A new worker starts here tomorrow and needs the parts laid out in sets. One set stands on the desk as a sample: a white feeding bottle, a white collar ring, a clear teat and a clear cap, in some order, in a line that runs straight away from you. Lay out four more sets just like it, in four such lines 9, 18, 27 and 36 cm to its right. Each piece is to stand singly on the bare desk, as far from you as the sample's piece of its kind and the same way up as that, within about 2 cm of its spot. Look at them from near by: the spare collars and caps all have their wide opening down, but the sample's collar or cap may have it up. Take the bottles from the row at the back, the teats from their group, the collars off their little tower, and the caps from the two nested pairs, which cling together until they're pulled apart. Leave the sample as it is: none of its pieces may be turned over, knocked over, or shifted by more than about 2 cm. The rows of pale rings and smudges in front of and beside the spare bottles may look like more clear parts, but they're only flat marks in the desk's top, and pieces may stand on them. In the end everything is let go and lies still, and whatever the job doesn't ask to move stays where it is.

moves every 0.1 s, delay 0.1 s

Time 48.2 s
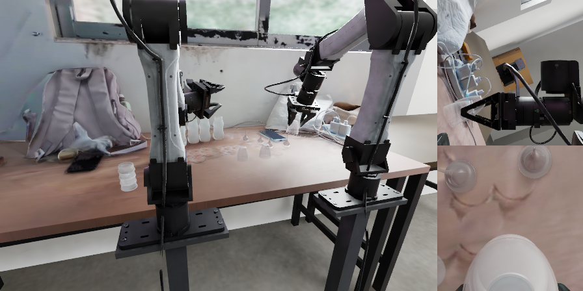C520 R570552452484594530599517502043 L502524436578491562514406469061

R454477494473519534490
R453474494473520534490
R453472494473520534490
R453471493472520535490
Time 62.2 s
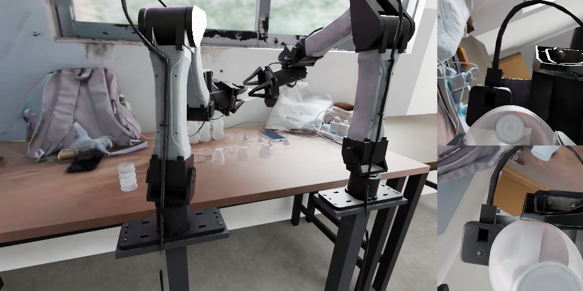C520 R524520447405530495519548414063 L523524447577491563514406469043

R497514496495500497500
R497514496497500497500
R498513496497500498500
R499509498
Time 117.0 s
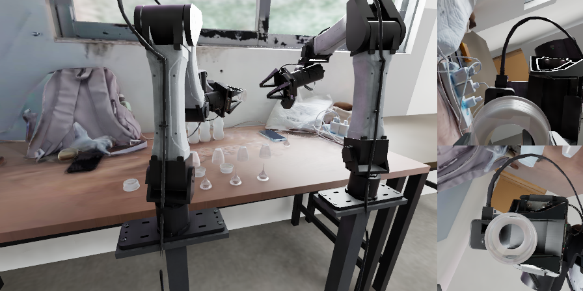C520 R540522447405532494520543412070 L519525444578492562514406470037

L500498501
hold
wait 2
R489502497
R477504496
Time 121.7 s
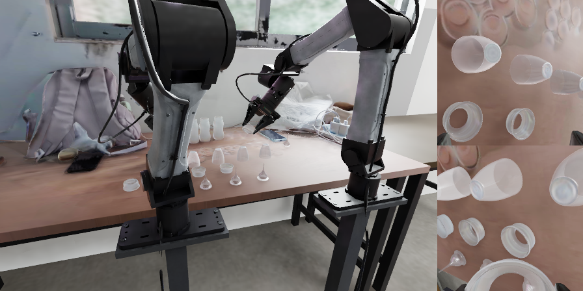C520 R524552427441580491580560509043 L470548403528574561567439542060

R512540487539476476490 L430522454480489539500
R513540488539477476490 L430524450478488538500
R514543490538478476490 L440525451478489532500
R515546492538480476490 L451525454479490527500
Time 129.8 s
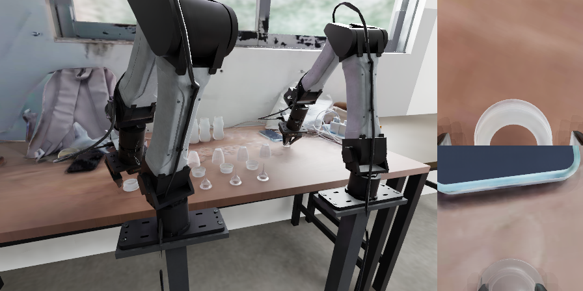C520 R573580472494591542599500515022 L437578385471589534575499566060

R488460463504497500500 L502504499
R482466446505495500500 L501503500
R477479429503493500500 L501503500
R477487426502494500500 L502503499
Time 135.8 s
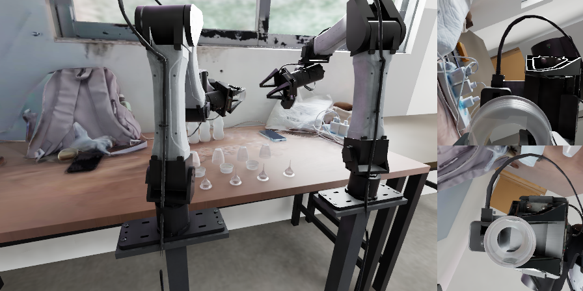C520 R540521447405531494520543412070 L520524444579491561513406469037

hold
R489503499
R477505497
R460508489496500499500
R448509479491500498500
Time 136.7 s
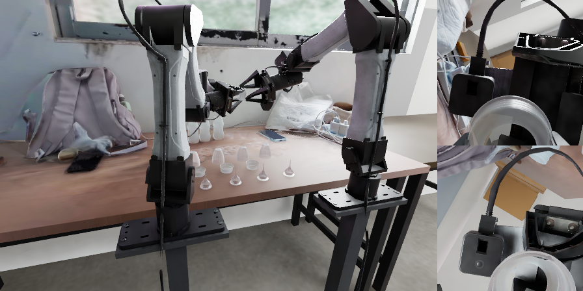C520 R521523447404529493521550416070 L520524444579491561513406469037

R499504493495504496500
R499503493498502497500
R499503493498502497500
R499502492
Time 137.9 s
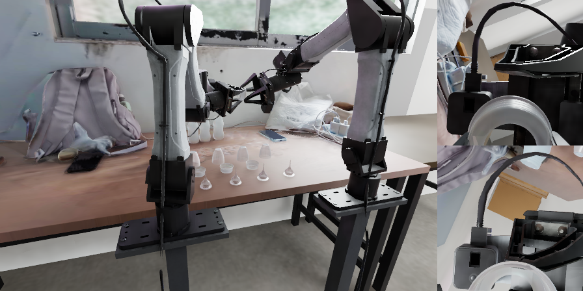C520 R520525445406532495520542412070 L520524444579491561513406469037

R499499499501499501464
R499499499500500501483
R500499500500500500492
R500499500500500500492 L501500500499500500524
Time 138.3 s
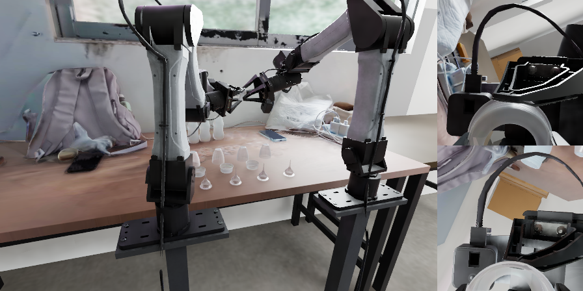C520 R520525445405532495520543412043 L520524444578491561514406468037

R500499500500499500492 L501500500499500500524
L500500500499500500514
hold
R499498501
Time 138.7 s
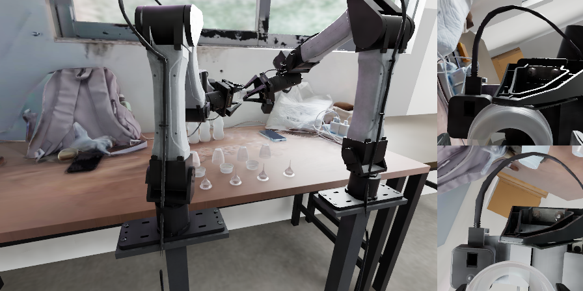C520 R520525445406532494520542411043 L520524444578491561514406469060

R499498501
R514502503504498499490 L485498498500500502500
R529506505506496497490 L469498495500500504500
R531517503519488492490 L452500503500501518500
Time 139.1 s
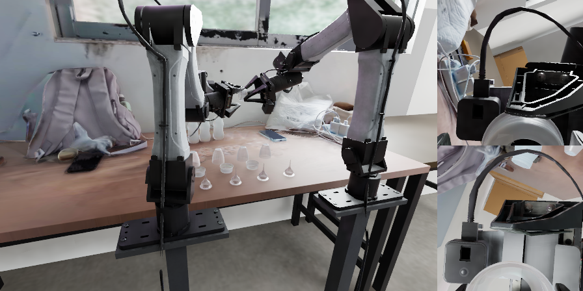C520 R522526443407535492522539411043 L518526445578494562515405472060

R526528502532481488490 L447502509501503532500
R519536498542475485490 L449494514509508542500
R520540497545473482490 L451487517518512547500
R521543495544472479490 L449489523522514550500
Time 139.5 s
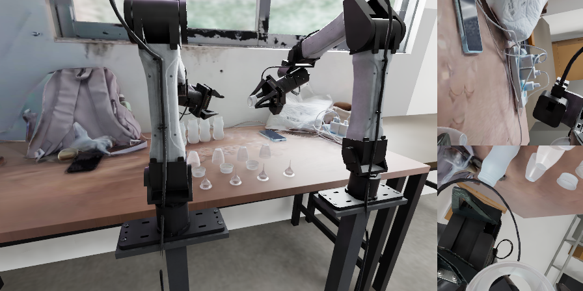C520 R530532440413547485542553426043 L499533448575530559539408497060

R522545493541473477490 L445503529519513552500
R522546488539473475490 L440518533513511554500
R523546483537473474490 L437523533509509555500
R524543484537473474490 L434522533505508555500
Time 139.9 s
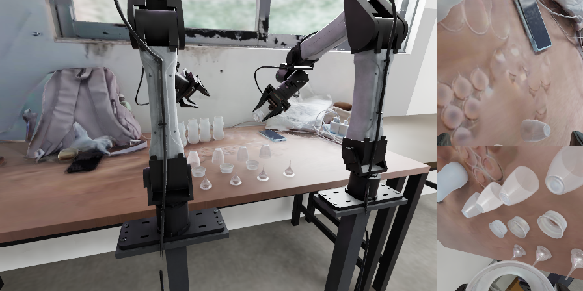C520 R534543437429569488569565466043 L483532455561559553575436484060

R526543485536474474490 L431523530502506555500
R528544486535475473490 L435522526500505549500
R528543486534476473490 L441522521497503544500
R529544486534477472490 L458517512497501530500
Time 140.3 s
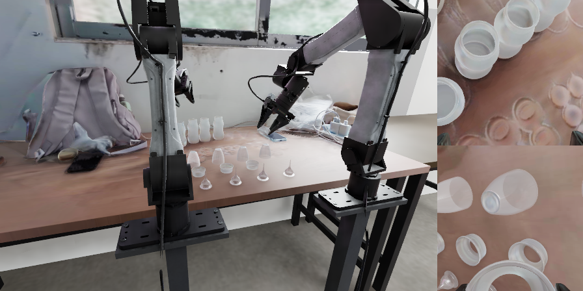C520 R539554431447585502584552512043 L466536465530581551595480477060

R530545486534478472490 L474513505497500518500
R530549487532479472490 L487508500498500509500
R531552488530481472490 L493506501498500505500
R527546493520488478490 L496506501498500503500
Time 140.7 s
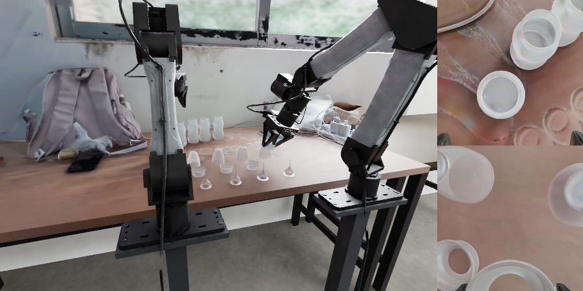C520 R542567426462589524584523549043 L459538467514585550597498476060

R524538496512494483490 L497506501
R517523501506499489490 L498507500
R514517498502501492490 L499505500
R512513497500502494490 L500503500
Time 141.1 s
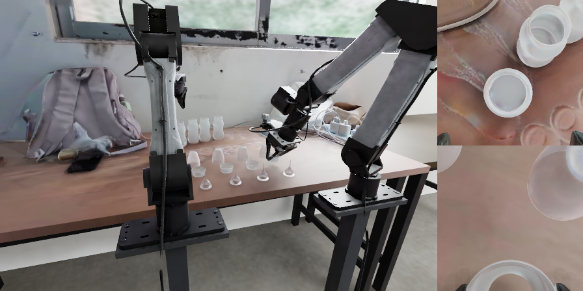C520 R546575425470589534581504559043 L457539467512586549597500476060

R510512497500502495490
R509511497499502496490
R509511497499502496490
R508509497499501496490
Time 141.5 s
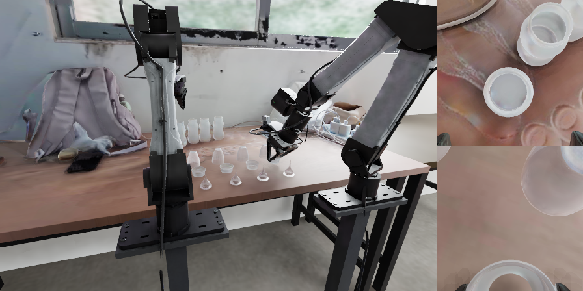C520 R547577425472590535581502559043 L457540467512587548597500476060

R505505499
R503502500
hold
hold
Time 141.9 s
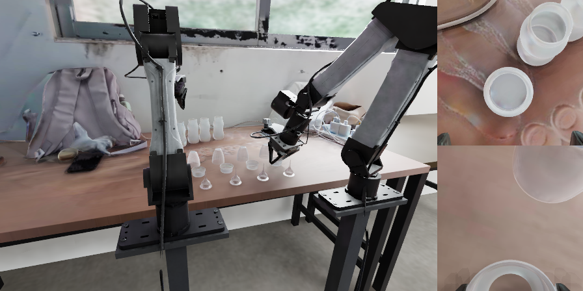C520 R549578424475590535581500558043 L457540467512587548597500476060

hold
hold
R500500500500500501526 L501511504
R500500500500500501526 L502522508
R499493500503500503516 L502541512
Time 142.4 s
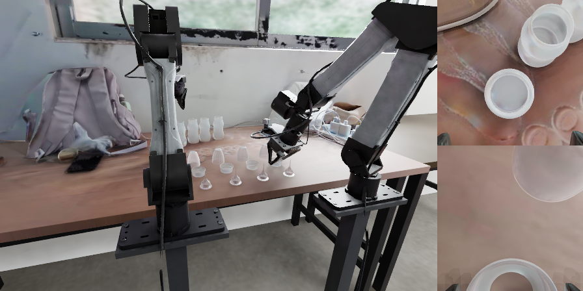C520 R549579424475590535581500558059 L457540469512586550597500476060

R498485500506500505500 L504560511497499499500
R494471505506500505500 L506559507495499498500
R490462511504500504500 L507550502494499498500
R473457528504498504500 L505528499497499499500
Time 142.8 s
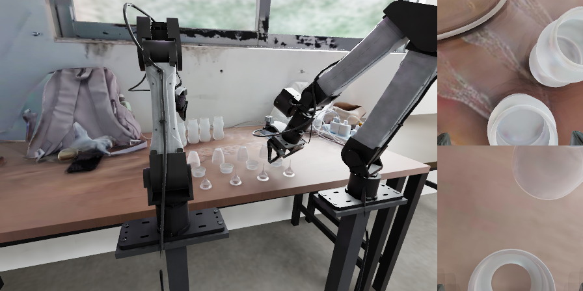C520 R549576423474589536581500558067 L457554474512585551597501476060

R455451547507496506500 L504514498
R446457554506495506500 L503508496
R445466552504494505500 L503508495
R444469551504493505490 L503508495
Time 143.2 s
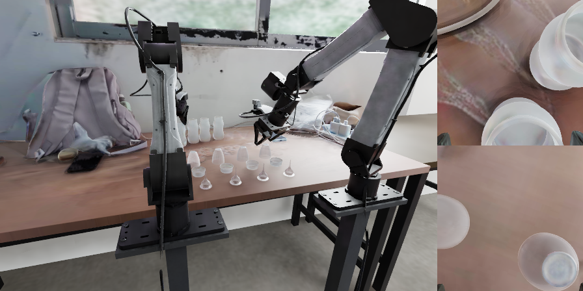C520 R537563438470586540580499560067 L457558475512586550597500476060

R442468551504493505490 L503508495
R441467551504492505494 L503504496
R440467551504492506500 L502501499
R440468551504492506500
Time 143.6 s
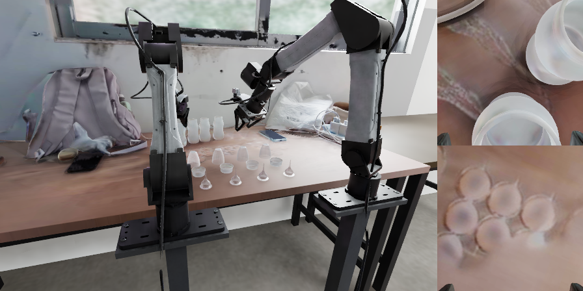C520 R520556456466584542576499565058 L458560474512586549597499476060

R440468550504491506500 L500497500
R440468550504491506500 L500498499
R440468549504491506500 L500497500
R448472541504492506500 L500497500
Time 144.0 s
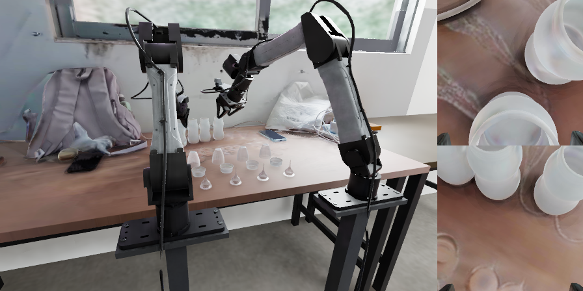C520 R502548475461581543572499569058 L458560473512587548597499477060

R456477532503493506500 L500496501
R471484516502495504500 L500496501
R482489505502496504500 L500496501
R489492498500497503500 L500496501
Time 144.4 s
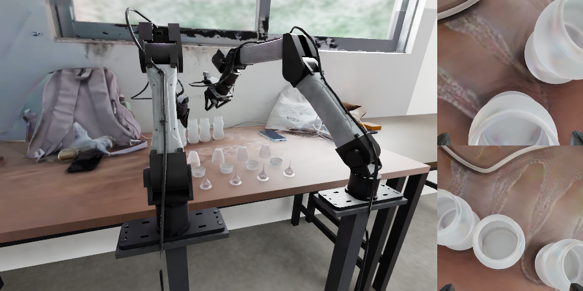C520 R491543486457579543569498572058 L458561473512587548597499477060

R491492497500497503500 L500496501
R492492498500497503500 L500496501
R492494497500497502500 L500496501
R493495498 L500497501
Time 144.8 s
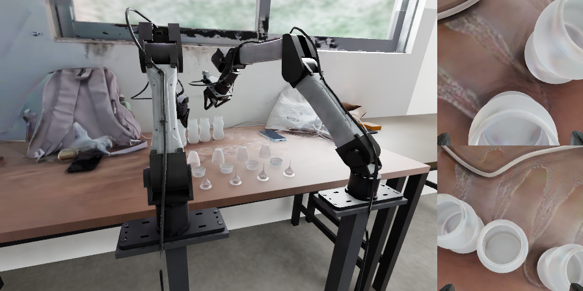C520 R490542486455578543568499573058 L458561473512587548597499477060

R495499498 L500497501
R498501499 L500496501
L500497501
L500497501
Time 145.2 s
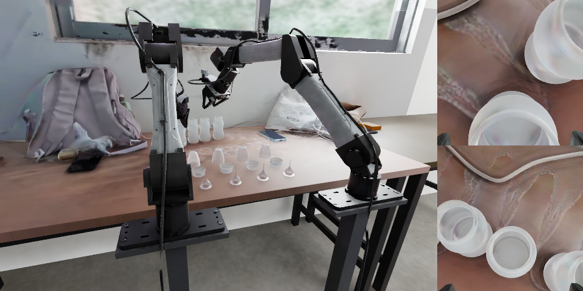C520 R488541485453578542567500574058 L458561473512587548597499477060

L500497501
L499497500
L499497501500500500469
L499497501500500500469
L499497501500500500486
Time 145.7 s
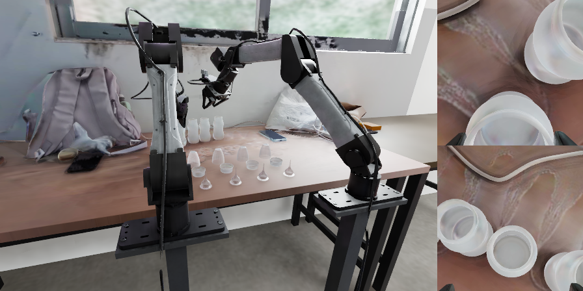C520 R488541485453578542567500574058 L458560473512587548597499477042

L499498501501500500488
R501507500510501511500 L499491501502500500488
R501514500520501522500 L500485500503500500488
R504531494517500522500 L503474494503501501490
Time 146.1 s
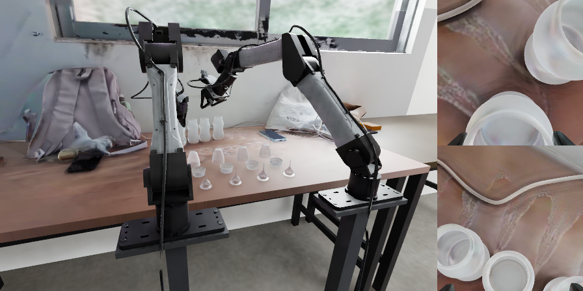C520 R486543488446567550567498575058 L458559474512586549597499477042

R501534496514500520500 L506466487
R494533503506500512500 L517471466501504500490
R492538507499501505500 L527481449500506500490
R495534505495501501500 L535500434497508499490
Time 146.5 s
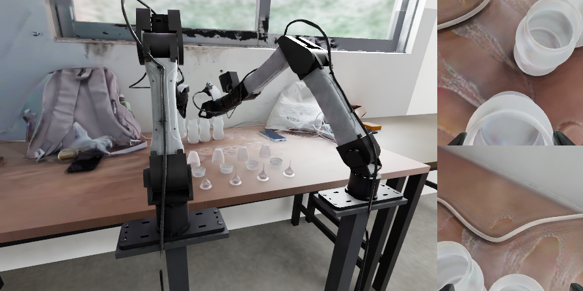C520 R483552489433544560566497575058 L461548467512585552597501476042

R498516504497501501500 L538513431496509499490
R499493504500502503500 L532532441495508499490
R499486504501502504500 L526544452495507499490
R501489503500502504500 L515547470495505499490
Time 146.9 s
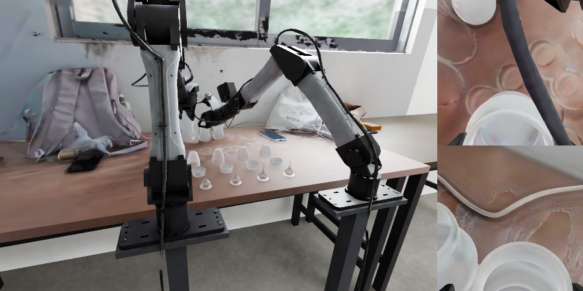C520 R482561489434548559566498575058 L472548447515584551595502469042

R501490503500502503500 L509544481494503499490
R501490502501501503500 L505530490496502499490
R500491502 L504522491496502499490
R500492501 L504519491495502499490
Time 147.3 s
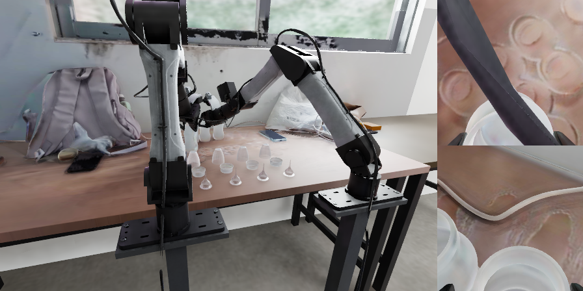C520 R482560490434547559567500575058 L474556443516585551594502467042

R500494500 L503517492495502499490
R500494500 L503517493496502499490
R500494500 L503517493496502499490
R500494500 L503515494496502499490
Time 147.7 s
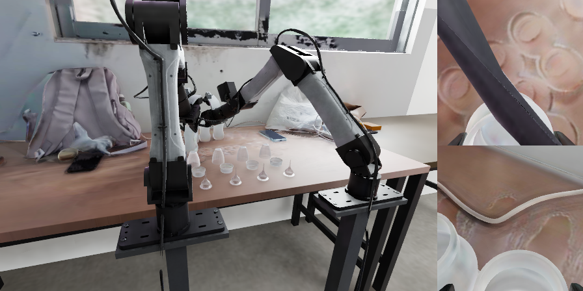C520 R482560490434546559567500574058 L474557442516585550594502467042

R500494500 L503511496497501499490
R500495500 L502509498
R500495500 L501507498
R500496500 L501504499
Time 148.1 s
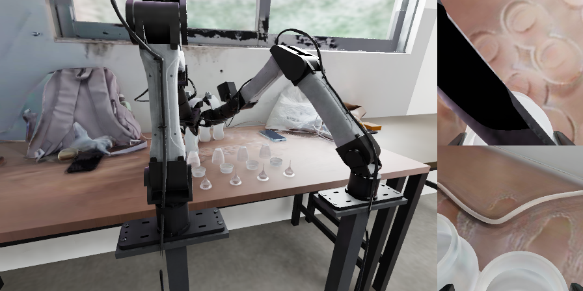C520 R482560490434546559567500575058 L475559441517586548594500466042

R500497500
hold
hold
hold
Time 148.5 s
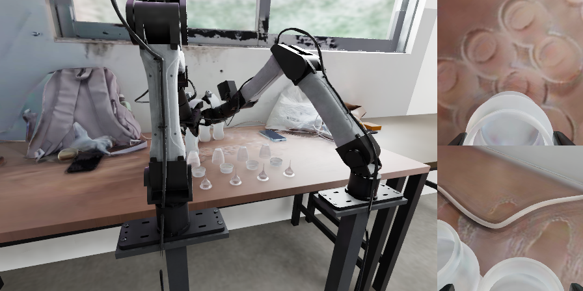C520 R482559490433545559567500575058 L475560441518586547594500465042

hold
R501501500500500500472 L500500500500500500522
R501501499500500500472 L500500500500500500522
R501501499499500499487 L500493501502500500514
R501502499499500499489 L500486501504500500500
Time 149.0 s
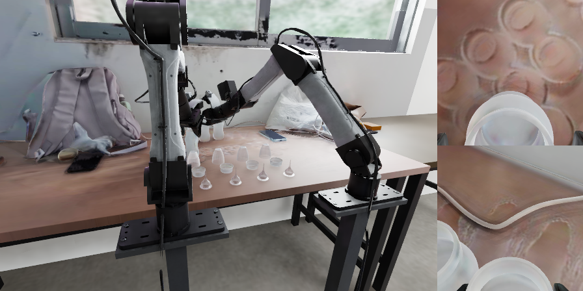C520 R482558490433545559567500575041 L475560441518586547594500465062

R504494501501500500489 L499475505504500500500
R506487502502500501489 L498464509503501500500
R511477496 L494454530504502500494
R516472491501498500490 L490449553507503501494
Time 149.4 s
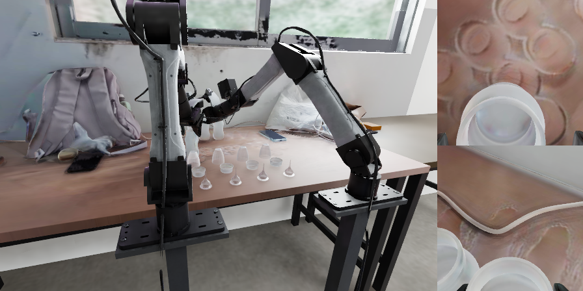C520 R482555490433543560566500575041 L475557441519588544594498465061

R531479473499495499490 L487461565505505501500
R543489458499492498490 L486473565502505501500
R551502447499489497490 L483476567502506500500
R551507444499487497490 L482473567503505500500
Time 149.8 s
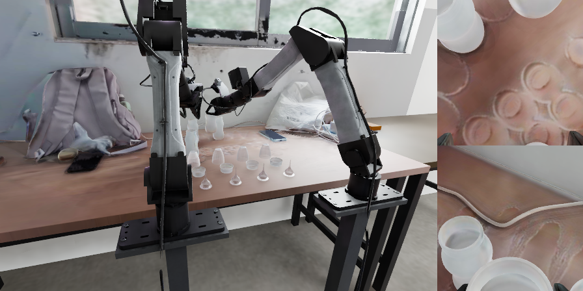C520 R493545480430542557563501577041 L473547461521587544592498460057

R550513441499486497490 L483475555504504501500
R549515441499486498490 L486479542505503501500
R540526449500487498490 L489484524504502501500
R531537458500488498490 L491487513504501500500
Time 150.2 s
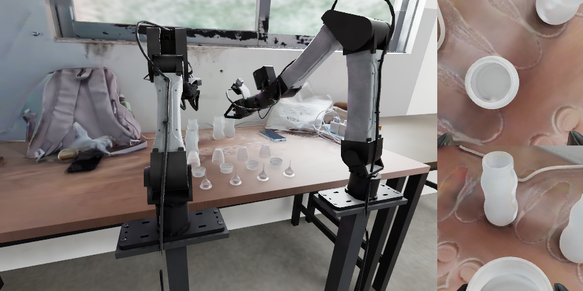C520 R510546462424543549555500584041 L471543477523588542590497456057

R517543473498491497490 L491490505503500500500
R509542483497494497490 L491491502503500500500
R503528493498497498490 L491493501
R504529495495498496490 L492493501
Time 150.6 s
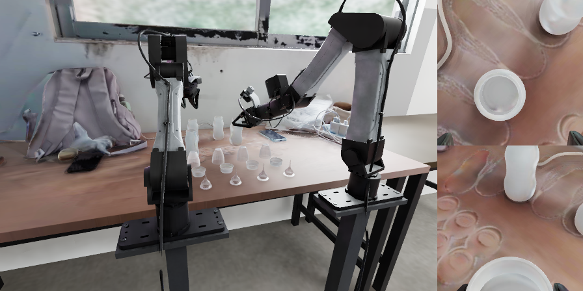C520 R516551454420540545548498588041 L470542479524587543589498454057

R504528496494499496490 L493493501
R504525496495499496490 L496494501
R504525496495500496490 L499498500
R504525497495500496490
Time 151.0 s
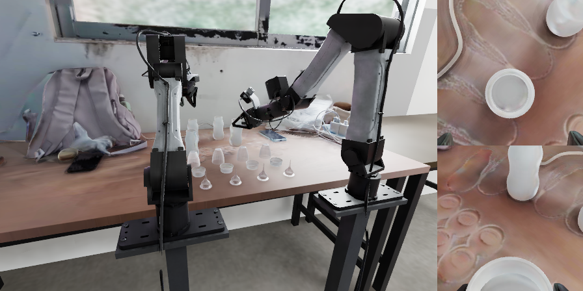C520 R516552454420540544547498588041 L468540480524586545589499455057

R504521497496500497490
R503512499498500498490
R502505499
hold
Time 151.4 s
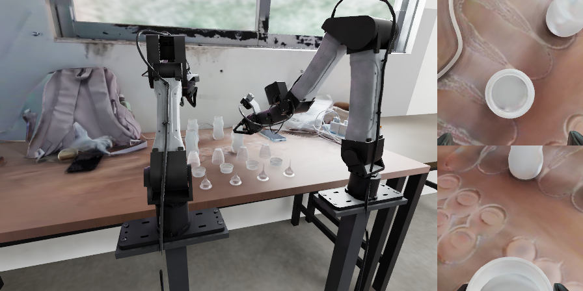C520 R517558453421544542547500588041 L468540480524586545589499455057

hold
hold
hold
R500500500500500500523 L502512503500497500500
R500500500500500500523 L504523507500495500500
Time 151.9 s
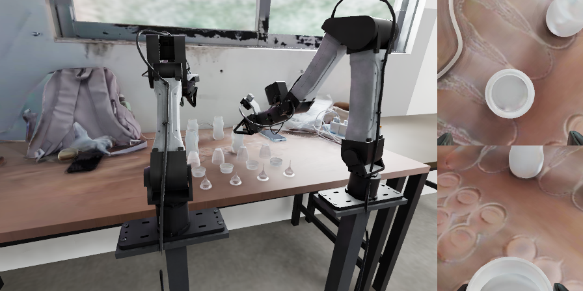C520 R517558453421545542547500588045 L468540480524586545589499455057

R500493500501500501514 L507537508498492500500
R500485500503500502500 L509537511500489501500
R499471502503500502500 L511530509500489501500
R499457503503500501500 L511522505499490500500
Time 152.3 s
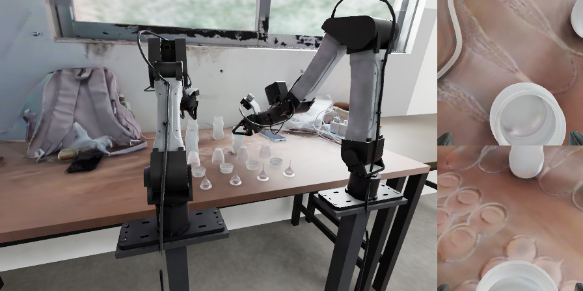C520 R517558453421545542547500588063 L468556484521586546592499460057

R491445524501502497494 L506507503500493501500
R483437548502503494494 L503500501500495501500
R477446568502504489500 L502497500500497501500
R477469577499506484500 L503497500
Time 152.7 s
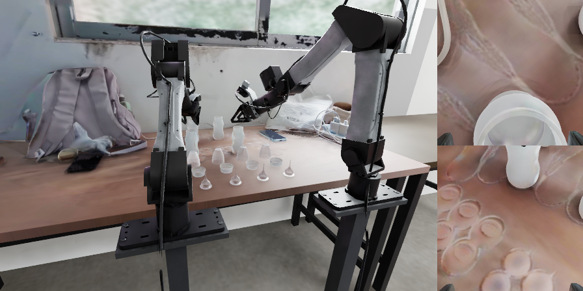C520 R514546459425554538547504588057 L470560485519586546594498465057

R479486579496507481500 L503497500
R479488580496507480500 L503497500
R482483568500506484500 L503496500
R486482556504505488500 L503494501
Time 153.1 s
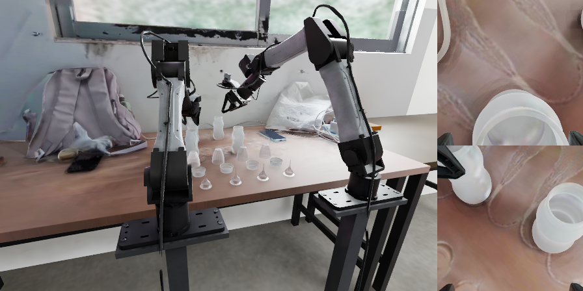C520 R506544483440573532552505585057 L470561485518587546594498466057

R493485532505503493500 L502494501
R496488518506502496500 L500494500
R498491506504501497500 L500494500
R498492504503501498500 L499494500
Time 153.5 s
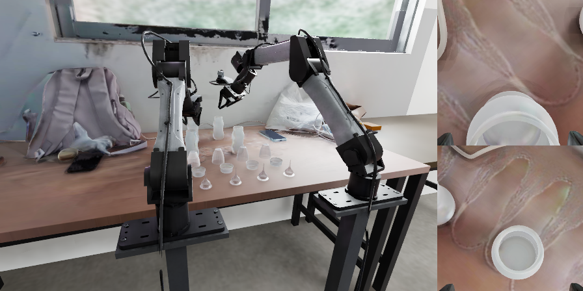C520 R504542493446577534554500584057 L471561485518587546594498467057

R498494503503501498500 L500493501
R498495502 L500494501
R499496502 L500496501
R499497501 L500497501
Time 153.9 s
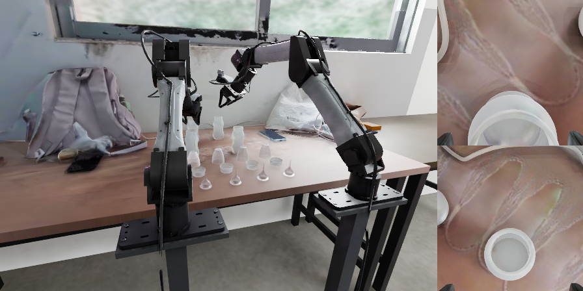C520 R505541494448577537555498583057 L471560485517587547594499467057

R498499499 L500498500
R498500499
R498500498
R498500498
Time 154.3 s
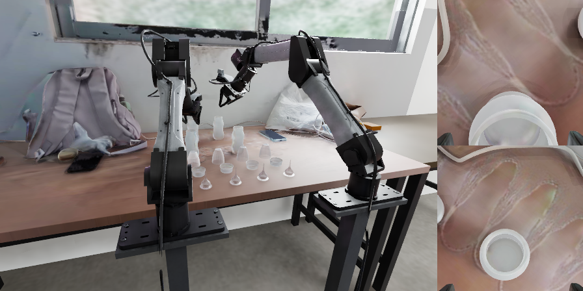C520 R505541495449577538556497583057 L471560485517587547594499467057

R498500498
hold
hold
hold
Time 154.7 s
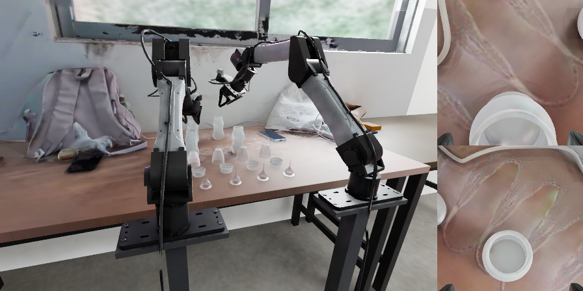C520 R504541494448577537555497583057 L471560485517587547594499467057

hold
L500501500500500500472
L500500500500500500472
L500501500500500500488
L500501500500500500490
